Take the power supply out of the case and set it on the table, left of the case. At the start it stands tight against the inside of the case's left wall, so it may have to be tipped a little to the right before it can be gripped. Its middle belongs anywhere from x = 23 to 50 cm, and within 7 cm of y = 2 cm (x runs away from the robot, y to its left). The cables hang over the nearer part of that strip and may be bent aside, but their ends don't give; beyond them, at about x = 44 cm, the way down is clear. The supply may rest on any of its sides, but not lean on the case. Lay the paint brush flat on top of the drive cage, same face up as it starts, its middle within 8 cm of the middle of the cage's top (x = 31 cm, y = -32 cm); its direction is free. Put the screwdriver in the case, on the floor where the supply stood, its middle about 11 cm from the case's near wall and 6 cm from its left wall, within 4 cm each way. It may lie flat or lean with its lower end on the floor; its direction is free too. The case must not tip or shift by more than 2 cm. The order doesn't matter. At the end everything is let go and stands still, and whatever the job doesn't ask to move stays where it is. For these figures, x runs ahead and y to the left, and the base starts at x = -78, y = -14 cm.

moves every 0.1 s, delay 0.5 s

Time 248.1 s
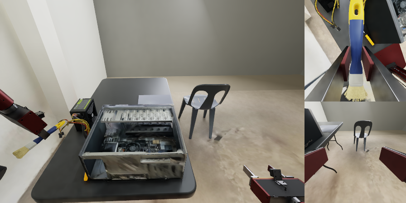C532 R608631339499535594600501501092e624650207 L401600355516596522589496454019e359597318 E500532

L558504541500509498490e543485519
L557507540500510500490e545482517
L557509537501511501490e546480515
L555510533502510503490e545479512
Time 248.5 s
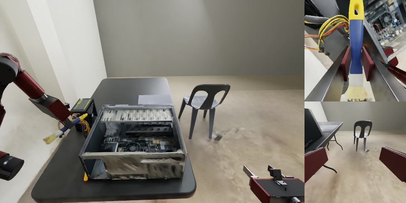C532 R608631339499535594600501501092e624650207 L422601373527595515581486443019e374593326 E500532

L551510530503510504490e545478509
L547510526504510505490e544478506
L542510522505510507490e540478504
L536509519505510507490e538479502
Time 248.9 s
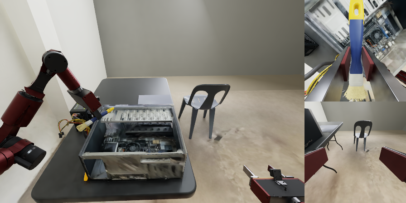C532 R608631339499535594600501501092e624650207 L447604390530595511571486431019e393586333 E500532

L529507515505508507490e533481500
L523506512504507507490e528483499
L518505509503506506490e524486498
L513502506503505504490e516491498
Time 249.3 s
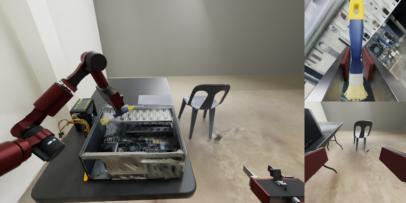C532 R608631339499535594600501501092e624650207 L465609401525596511561494421019e409578337 E500532

L507501503502503502490e508495499
L502500502e503498500
hold
hold
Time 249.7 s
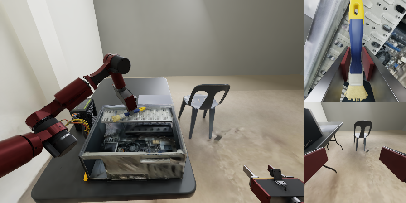C532 R608631339499535594600501501092e624650207 L477613407516597515551505414019e422571337 E500532

hold
hold
L500501500
L500503500
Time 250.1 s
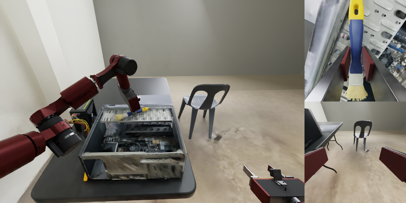C532 R608631339499535594600501501092e624650207 L479613408514598517548508413019e426568336 E500532

L500503500
L501503500
L501503500
L500503500e507506498
L500503500e508507497
L501502499
hold
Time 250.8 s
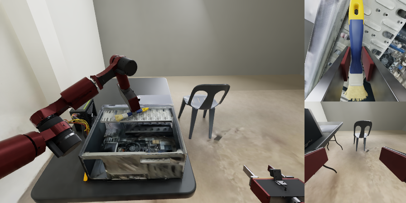C532 R608631339499535594600501501092e624650207 L479614408514598517548508413019e427569336 E500532

hold
hold
L500500500500500501517
L500501500500500501517
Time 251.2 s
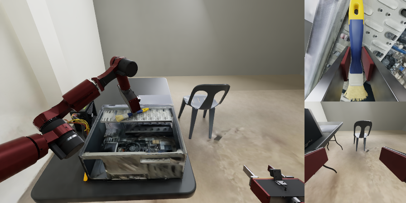C532 R608631339499535594600501501092e624650207 L479615409514597518548509413019e428571335 E500532

L500489499500500500506
L499477499
L489473489500494500500
L480471478500487500500
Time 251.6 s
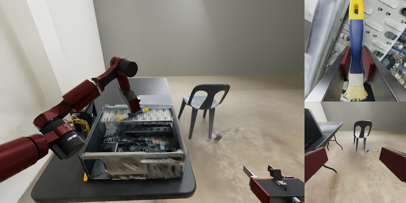C532 R608631339499535594600501501092e624650207 L480615409514597517548509413024e428571335 E500532

L480479480500489501469e495518498
L484485484500492501469e502515497
L494493491500495500494
L499499498
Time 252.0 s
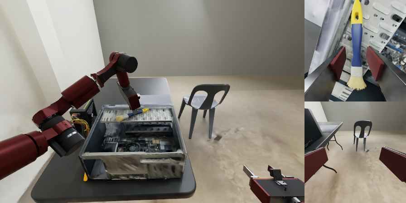C532 R608631339499535594600501501092e624650207 L479609407514597518549509414036e428569336 E500532

hold
hold
hold
L500501499499499499500e499501500
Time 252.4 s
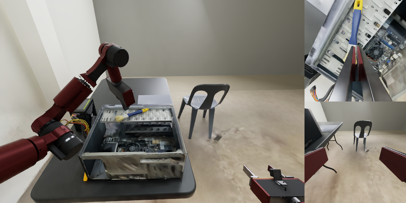C532 R608631339499535594600501501092e624650207 L471600400510598519562509422002e425574335 E500532

L498503495497497495500e494507500
L495505489495493491500e489515499
L491507485492490487500e483521498
L486508481490487485500e479527497
L480506477489485483500e475531494
L474505474488484482500e472535491
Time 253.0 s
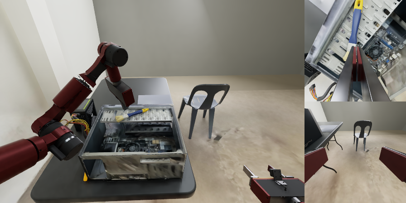C532 R608631339499535594600501501092e624650207 L471600399512598519563507423001e425576335 E500532

L468505472487482482500e470537488
L462504470487481483500e468537485
L457503467487481485500e468537482
L454504464488482487500e468536479
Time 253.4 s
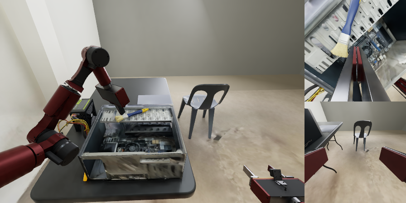C532 R608631339499535594600501501092e624650207 L466603390532594509576480438001e416587333 E500532

L453505463490482489500e469534477
L454507463491483492500e471531476
L457508462492484494500e473527476
L461508464494485496500e476524476
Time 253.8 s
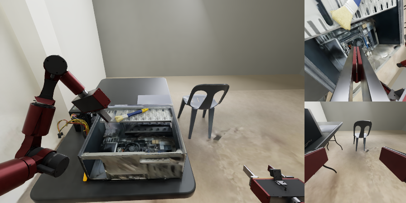C532 R608631339499535594600501501092e624650207 L452604379552586504581453465001e404601328 E500532

L467508468495488498500e479519479
L474507473496490499500e483514482
L481505480498492500500e488510486
L489503488499496500500e493506492
